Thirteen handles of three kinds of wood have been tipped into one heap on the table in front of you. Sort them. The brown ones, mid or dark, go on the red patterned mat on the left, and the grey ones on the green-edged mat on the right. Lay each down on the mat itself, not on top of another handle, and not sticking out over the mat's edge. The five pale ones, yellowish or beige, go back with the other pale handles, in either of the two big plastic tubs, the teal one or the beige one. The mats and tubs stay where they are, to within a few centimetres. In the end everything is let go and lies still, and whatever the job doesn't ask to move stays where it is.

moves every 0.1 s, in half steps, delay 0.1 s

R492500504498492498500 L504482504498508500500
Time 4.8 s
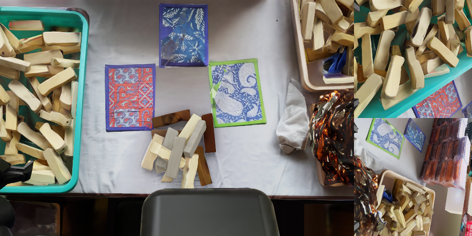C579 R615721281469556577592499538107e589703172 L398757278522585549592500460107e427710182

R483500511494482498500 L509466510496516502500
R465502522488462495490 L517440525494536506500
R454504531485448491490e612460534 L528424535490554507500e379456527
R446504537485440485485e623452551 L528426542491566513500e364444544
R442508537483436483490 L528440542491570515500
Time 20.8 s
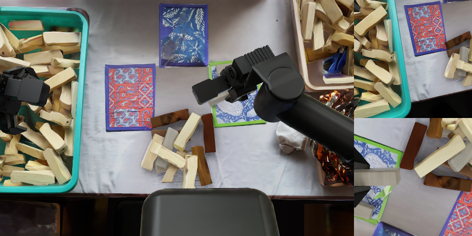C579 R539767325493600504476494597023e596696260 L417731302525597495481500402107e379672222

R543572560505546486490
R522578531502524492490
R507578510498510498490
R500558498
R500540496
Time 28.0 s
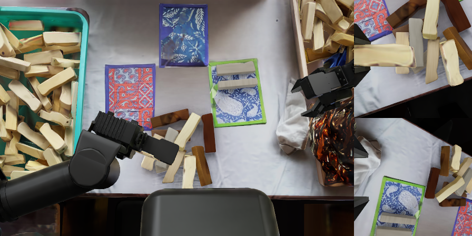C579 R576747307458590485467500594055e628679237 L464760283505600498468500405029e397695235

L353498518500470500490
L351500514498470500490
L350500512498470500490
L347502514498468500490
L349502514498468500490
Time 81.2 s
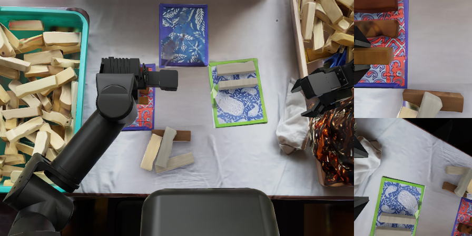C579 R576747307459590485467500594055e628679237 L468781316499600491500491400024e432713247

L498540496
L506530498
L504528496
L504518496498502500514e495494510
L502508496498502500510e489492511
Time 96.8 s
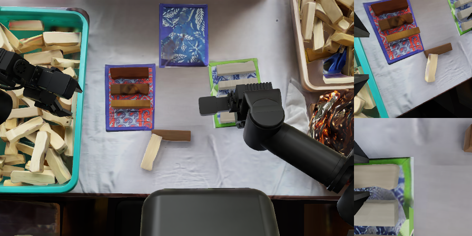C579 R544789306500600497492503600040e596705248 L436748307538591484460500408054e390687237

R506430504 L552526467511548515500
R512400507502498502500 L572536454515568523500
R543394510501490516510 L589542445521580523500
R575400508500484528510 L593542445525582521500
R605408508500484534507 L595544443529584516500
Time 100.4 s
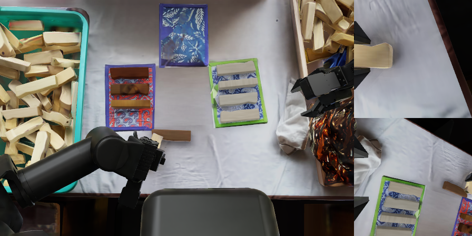C579 R576747307459590486467500594055e627682236 L482789281507598517407500537034e409704243

L500458504
L498444506
L500452506
L500466506
L500484504
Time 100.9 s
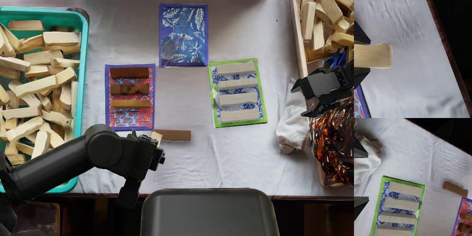C579 R576747307459590486467500594055e627682236 L482779281507598517407500537034e407702244

L500492504
hold
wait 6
L492484506
L487468513
L466438536
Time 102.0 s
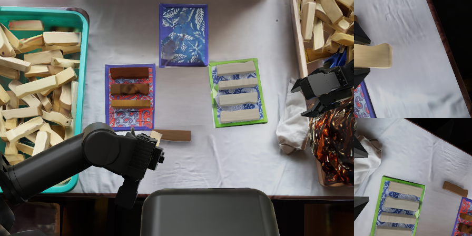C579 R576747307459590486467500594055e627682236 L480773282508598517407501537034e404698246

L451416551500502500490
L424428580504504500490
L407452597504506500490
L393474602502504502490
L394482606502502502490
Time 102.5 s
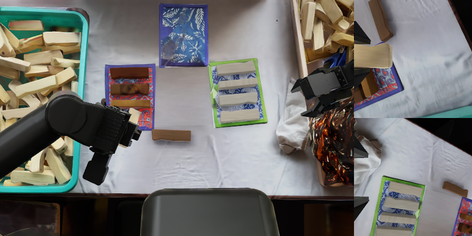C579 R576747307459590486467500594055e627682236 L463761298510598516409503542034e398688251

L394486604502502500490
L394486604502502500490
L395484602502502502490
L399484600502504500490
L403484599
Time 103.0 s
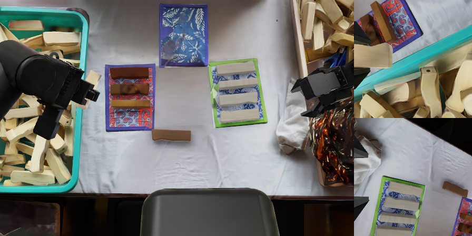C579 R576747307459590486467500594055e627682236 L437759323512598516412503547034e396678258

L403484595500504500490
L405488597500506500490
L403490597502506502490
L437524564
L470554530
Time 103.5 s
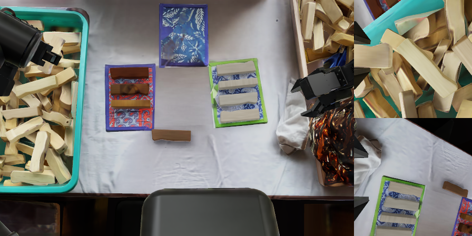C579 R576747307459590486467500594055e627682236 L414758345513598517413503550034e400670267

L496560504
L500548496
L502536496
L500532494
L500522494498500500514
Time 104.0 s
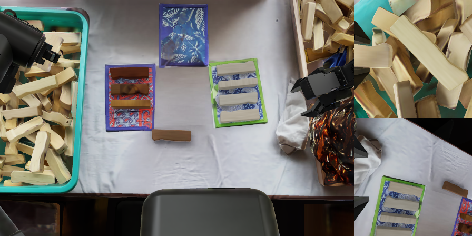C579 R576747307459590486467500594055e627682236 L413768347513598516414503550034e405673270

L500512496498500500514
L502506498500500500512
L500504498
L500504498
L500504498
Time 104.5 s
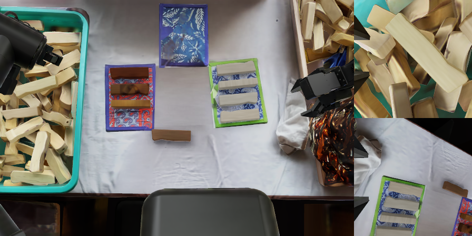C579 R576747307459590486467500594055e627682236 L413769346513598516414503550046e405674270

L500504498
hold
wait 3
L498482496
L496464494
L501424484500506500500
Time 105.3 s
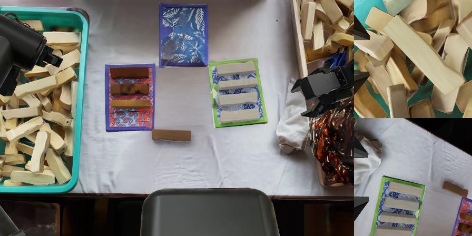C579 R576747307459590486467500594055e627682236 L413767344513598515414504550046e403673269

L509396475500510500500
L552436459500524502500
L593488445498536506500
L620522427494544506500
L620530425494544506500
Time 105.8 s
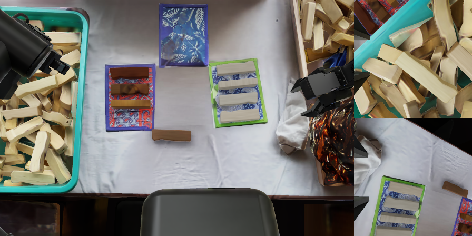C579 R576747307459590486467500594055e627682236 L432758331512599509430502571046e399669266

L620532425494544504500
L620532427494544506500
L618532427496544508500
L622530427496546506500
L620530425496544506500
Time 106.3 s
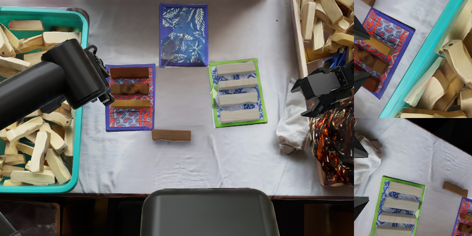C579 R576747307459590486467500594055e627682236 L458765315509600502458502591046e407674270

L620530427498544508500
L622530427498544506500
L622530425498546506500
L610540432500542506500e598514537
L601550438500538506500e604512528
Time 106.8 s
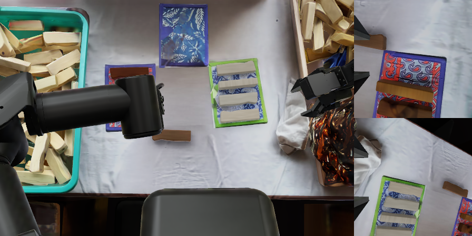C579 R576747307459590486467500594055e627682236 L488773297504600499494501600046e424680278

L556548469502522506500
L527544486502510504500
L504528496
L502510494
hold
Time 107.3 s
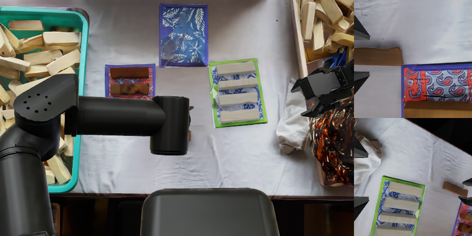C579 R576747307459590486467500594055e627682236 L495782293501600500504500600046e437683280

hold
L502516502
L502532502
L500538498
L500536496
L500532496
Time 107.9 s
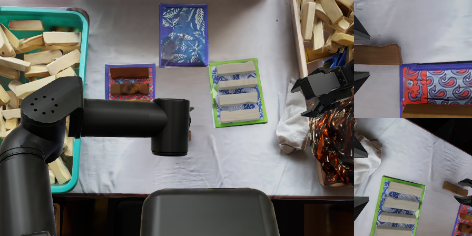C579 R576747307459590486467500594055e627682236 L496789293501600500504500600046e439685279

L500530496
L500518498498502502460
L500506498498502502460
L500500500500500500465
L500498502500500500468
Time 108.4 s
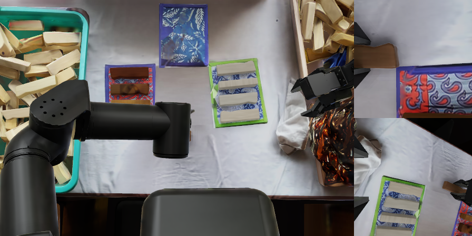C579 R576747307459590486467500594055e627682236 L496792293500600499505501600033e440686279

L500498502500500500468
L500498502500500500468
L500488502
L500478500
L500458502
L500444504
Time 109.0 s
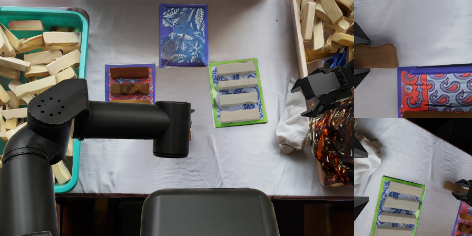C579 R576747307459590486467500594055e627682236 L496788292499600499505501600033e439685279

L500450506
L500464506
L500482504
L500492504e502488506
hold
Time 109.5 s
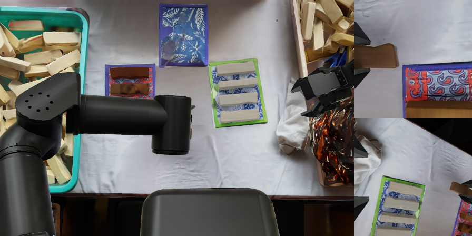C579 R576747307459590486467500594055e627682236 L496781293500600499504501600033e437682281

L498500504
hold
hold
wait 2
L486496505
L470492510502498500490
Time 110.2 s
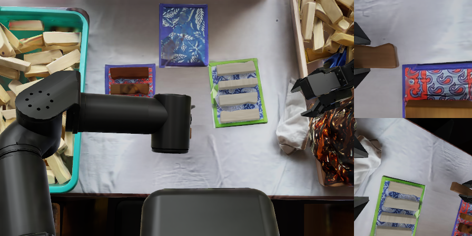C579 R576747307459590486467500594055e627682236 L494780293500600499504501600033e433679281

L435484524502496502490
L412478531500494502490
L390472542502494502490
L382472545502494502490e413434491
L402506535502494502490
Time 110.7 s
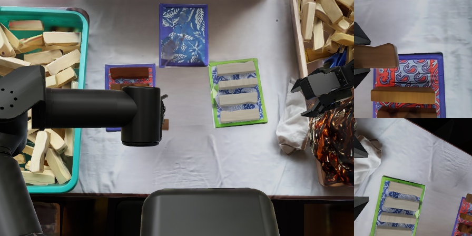C579 R576747307459590486467500594055e627682236 L474776300499600500501500600033e423673280

L427538528
L460558508
L480564497
L497550490
L499536490
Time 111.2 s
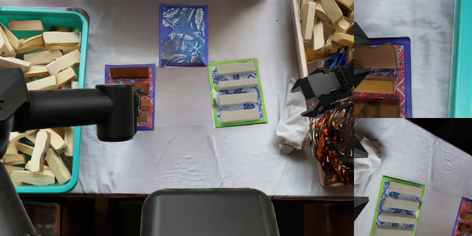C579 R576747307459590486467500594055e627682236 L465787304499600501499499600033e418673279

L500526496
L500526498
L500516496498498500514
L500508496498498500510
L502502496500500500508
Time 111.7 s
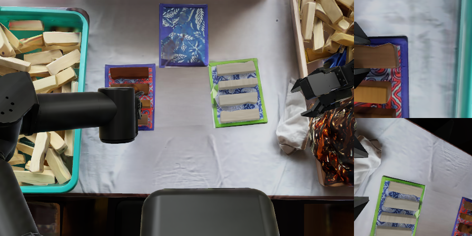C579 R576747307459590486467500594055e627682236 L464792304498600501499499600041e420676278

L502502496
L502502496
L502500496
hold
hold
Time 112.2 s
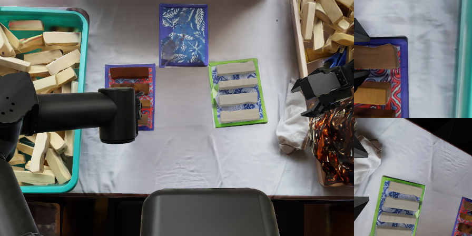C579 R576747307459590486467500594055e627682236 L465792304499600501499499600041e419675278

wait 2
L500482500
L500462500
L494418506
L486386509500500502500
L451380515503500510500
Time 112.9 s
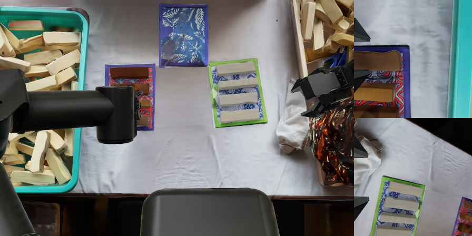C579 R576747307459590486467500594055e627682236 L463778302497600499499501600041e415668278

L419388515503500518500
L400402512501498522500
L404408511501500522500
L427432512503500516500
L451452511503500510500
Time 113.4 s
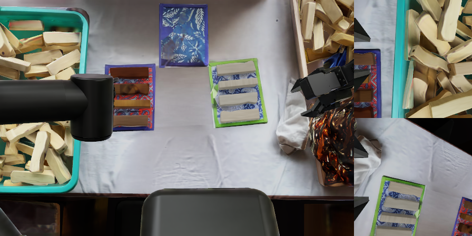C579 R576747307459590486467500594055e627682236 L443755303481598499499501600041e406652277

L474478505
L490490505
hold
hold
hold
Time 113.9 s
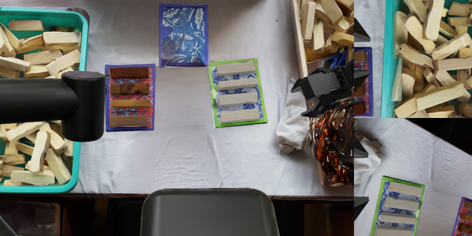C579 R576747307459590486467500594055e627682236 L440753304479598499499501600041e405648276

hold
hold
hold
hold
hold
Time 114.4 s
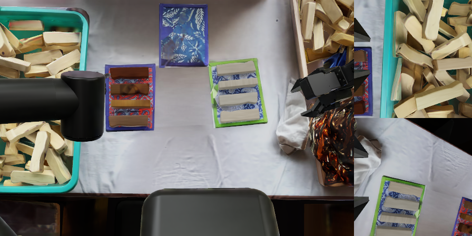C579 R576747307459590486467500594055e627682236 L440753304479598499499500600041e404648276

hold
hold
hold
hold
hold
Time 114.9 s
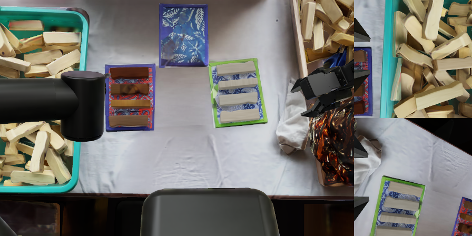C579 R576747307459590486467500594055e627682236 L440753304479598499499500600041e404648276

done
